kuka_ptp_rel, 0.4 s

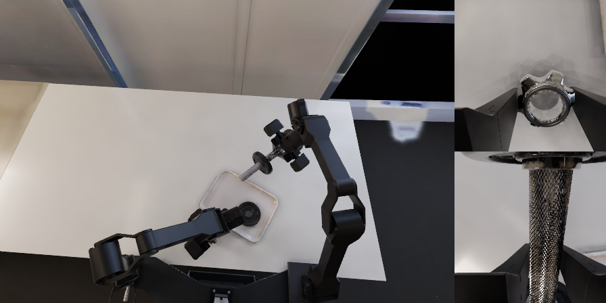R joints 11 121 109 -67 -12 60, 434 -176 150, 13 25 -96, -72 -64 -26, 20. L joints -62 104 61 -48 0 -109, 137 41 20, -2 2 -100, 73 -68 -3, 41. Camera 58 -8 914, 43 2 -90, 7 -100 1

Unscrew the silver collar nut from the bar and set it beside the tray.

R: GRIP(0.3)
L: PTP_REL {A1 -0.04, A2 0.68, A3 -0.82, A4 1.50, A5 0.00, A6 -0.04}
L: GRIP(0.0)
